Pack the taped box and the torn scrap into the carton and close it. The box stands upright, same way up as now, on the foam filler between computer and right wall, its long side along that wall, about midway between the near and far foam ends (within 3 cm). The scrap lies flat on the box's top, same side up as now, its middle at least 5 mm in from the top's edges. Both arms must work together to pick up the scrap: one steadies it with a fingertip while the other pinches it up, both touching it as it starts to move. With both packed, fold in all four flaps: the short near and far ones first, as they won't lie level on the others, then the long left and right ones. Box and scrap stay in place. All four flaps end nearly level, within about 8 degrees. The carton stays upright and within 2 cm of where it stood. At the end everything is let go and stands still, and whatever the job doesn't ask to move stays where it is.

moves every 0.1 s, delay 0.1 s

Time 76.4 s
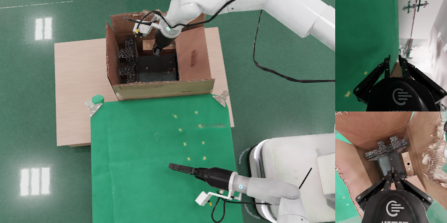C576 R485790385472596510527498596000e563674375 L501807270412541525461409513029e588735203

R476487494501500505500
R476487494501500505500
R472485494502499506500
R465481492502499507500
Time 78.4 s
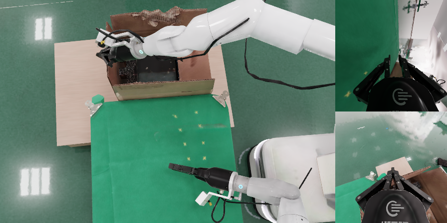C576 R434782376429568520528501596000e554686361 L501807270412541525461409513029e588735203

R519514502500499494500
R533509503497500488500
R531508504496501489500
R529506505496502490500
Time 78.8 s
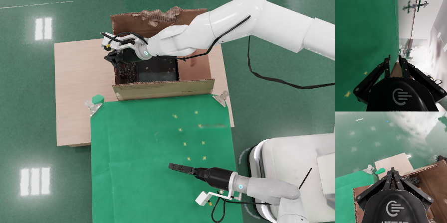C576 R442788377435574518525499597000e555686363 L501807270412541525461409513029e588735203

R532504503496501489500
R527503502496501491500
R525508502497501495500
R528515503499501497500
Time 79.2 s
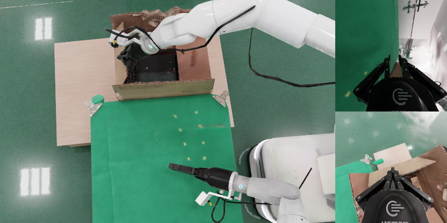C576 R454790377446583514526500597000e557682367 L501807270412541525461409513029e588735203

R528517505500500497500e513505516
R524519506e513510514
R524525505
R522525504
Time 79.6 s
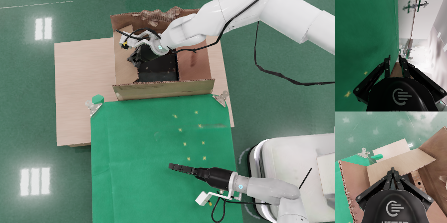C576 R463797378448584513527501596000e562684373 L501807270412541525461409513029e588735203

R517528503
R512532502
R511528501
R505518501
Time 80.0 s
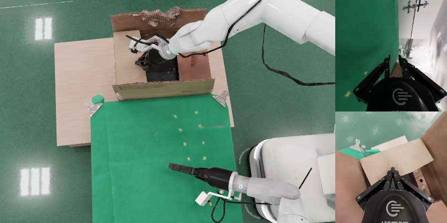C576 R470808379448585513527501596000e565689374 L501807270412541525461409513029e588735203

R500512499
R500497499
R501482499
R498464501504500497500
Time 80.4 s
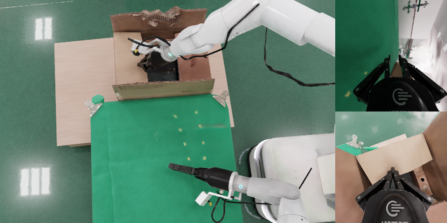C576 R471810379449585513526501596000e564690373 L501807270412541525461409513029e588735203

R499455503507500494500
R495469497504500497500e493486495
R496489497e499499499
R503502501
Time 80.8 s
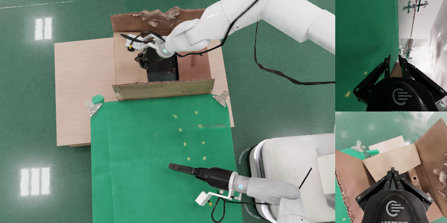C576 R469797379453586518527494596000e562682373 L501807270412541525461409513029e588735203

R502502501
hold
hold
R512494509501500497500
R522488517501500495500
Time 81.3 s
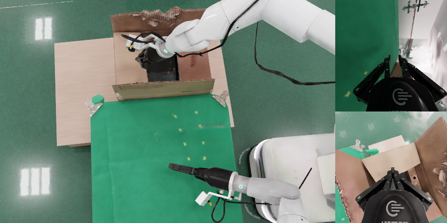C576 R471797379454587519526493596000e563682374 L501807270412541525461409513029e588735203

R525483524500502495500
R515489515500502497500
R515490514500501497500
R521487515500500496500
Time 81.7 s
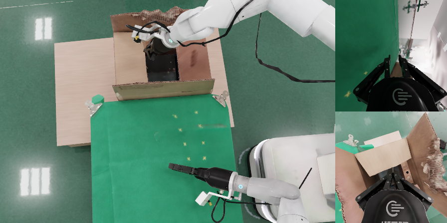C576 R479793386460589520526491596000e567678378 L501807270412541525461409513029e588735203

R526483523500502495500
R516490514500501497500
R515490513500502497500
R521487516501501496500
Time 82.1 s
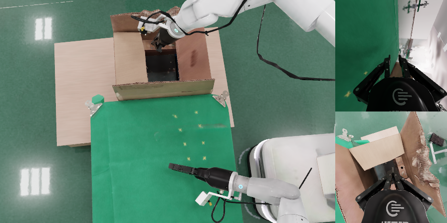C576 R488788393465592520526489596000e571674382 L501807270412541525461409513029e588735203

R525483522501501495500
R516490514500501497500
R515490514500502497500
R521487517500501496500
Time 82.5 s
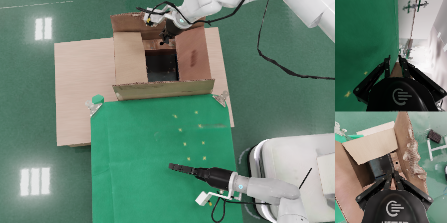C576 R496784399471593522526486596000e574671385 L501807270412541525461409513029e588735203

R525483523500502495500
R516490514500502497500
R514490513500502497500
R521487517500501496500
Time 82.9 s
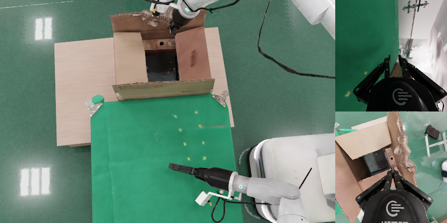C576 R504779405477595522526484595000e577669387 L501807270412541525461409513029e588735203

R526483522501502495500e510497507
R516490513500501497500
R513490514500501498500
R520488520500501496500
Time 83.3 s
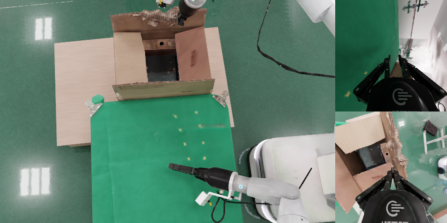C576 R512774412483596523525482595000e580667388 L501807270412541525461409513029e588735203

R523486523501502496500
R514491527
R507495534
R505497533500501502500
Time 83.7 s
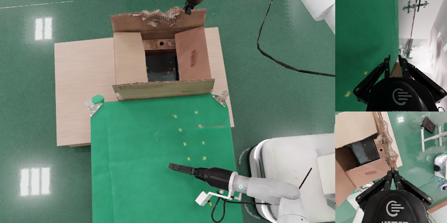C576 R519770422487596524525479595000e582666389 L501807270412541525461409513029e588735203

R500502530500501503500e507504504
R498506533501501504500
R497507530501501504500
R499519518
